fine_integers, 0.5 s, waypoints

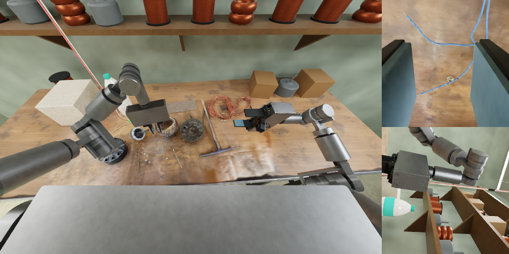R 367 -188 274, -12 98 16, -16 -18 97, 68. L 408 170 145, -7 -5 -100, 23 -97 3, 26. Base. Head 0 54. Camera 77 1 633, 58 1 -82, 0 -100 -1
36737,-18760,27437,-2964,19866,23598,6754,40809,16969,14470,30775,3595,-1114,2613,0,0,0,-2,9492

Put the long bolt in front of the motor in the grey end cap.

36757,-18788,27436,-2955,19868,23613,6755,30310,6478,3060,28906,7019,-6139,2446,2,1,-1,-2,9477
